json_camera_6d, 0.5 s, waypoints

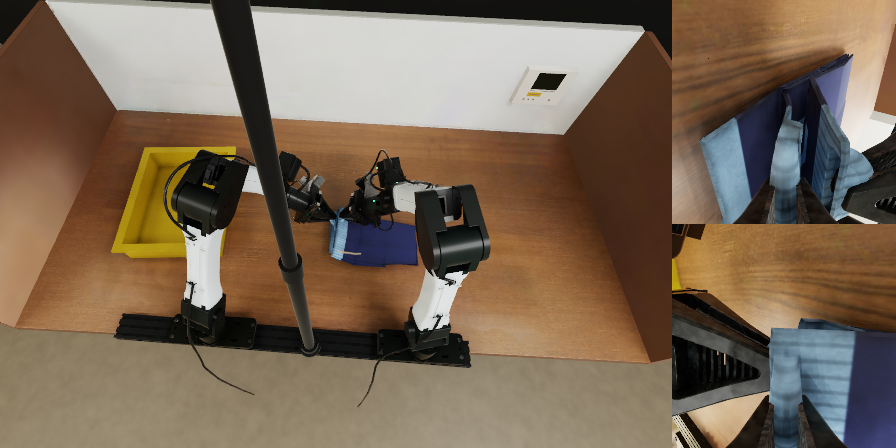R 23 -24 982, -71 19 67, 68 41 61, 11. L -13 -20 1005, 83 39 40, 54 -43 -72, 11. Camera 912, 2 -51 -86
{"right": {"position": [0.023, -0.024, 0.982], "rotation": [0.156, -0.893, 0.423, 0.682, 0.407, 0.608], "gripper": 0.011}, "left": {"position": [-0.013, -0.020, 1.005], "rotation": [0.112, -0.817, 0.566, 0.545, -0.426, -0.722], "gripper": 0.011}}

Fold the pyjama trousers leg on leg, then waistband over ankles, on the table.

{"right": {"position": [0.022, -0.005, 0.994], "rotation": [0.173, -0.872, 0.457, 0.706, 0.433, 0.559], "gripper": 0.000}, "left": {"position": [-0.024, -0.003, 1.017], "rotation": [0.118, -0.811, 0.573, 0.582, -0.411, -0.702], "gripper": 0.000}}
